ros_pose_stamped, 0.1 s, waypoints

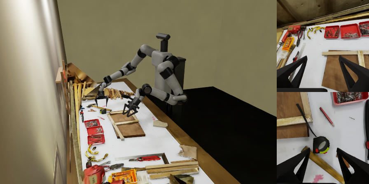R 539 -170 65, 7 39 -92, 98 -19 0, 74. L 464 290 180, 73 18 -66, 2 -97 -25, 89. Base. Camera 866 1536 821, -35 -87 -34, -93 37 0
right_pose: {position: {x: 0.5393, y: -0.1695, z: 0.0651}, orientation: {x: -0.754, y: -0.624, z: -0.156, w: 0.130}}
right_gripper: {position: 0.0736}
left_pose: {position: {x: 0.4644, y: 0.2902, z: 0.1802}, orientation: {x: -0.911, y: 0.040, z: -0.394, w: 0.117}}
left_gripper: {position: 0.0892}
base: {forward: 0.0000, left: 0.0000, turn_left: 0.000}

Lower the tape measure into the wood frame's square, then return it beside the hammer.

right_pose: {position: {x: 0.5360, y: -0.1608, z: 0.0428}, orientation: {x: -0.757, y: -0.620, z: -0.160, w: 0.131}}
right_gripper: {position: 0.0752}
left_pose: {position: {x: 0.4644, y: 0.2902, z: 0.1801}, orientation: {x: -0.910, y: 0.045, z: -0.395, w: 0.116}}
base: {forward: -0.0001, left: 0.0000, turn_left: 0.000}
